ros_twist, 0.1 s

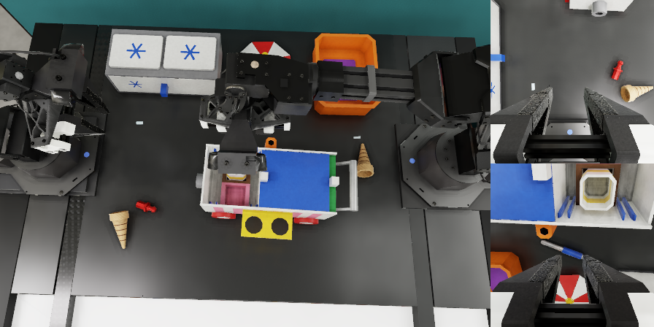R 12 5 180, 1 -11 -99, 4 99 -11, 24. L -1 266 232, -1 -50 -86, -100 1 0, 33. Camera -219 13 791, 26 0 -97, 3 -100 1

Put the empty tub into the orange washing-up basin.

right_twist: {linear: {x: -0.079, y: 0.061, z: -0.020}, angular: {x: 0.11, y: 0.00, z: 0.02}}
right_gripper: {position: 0.024}
left_twist: {linear: {x: 0.000, y: 0.000, z: 0.000}, angular: {x: 0.00, y: 0.00, z: 0.00}}
left_gripper: {position: 0.033}
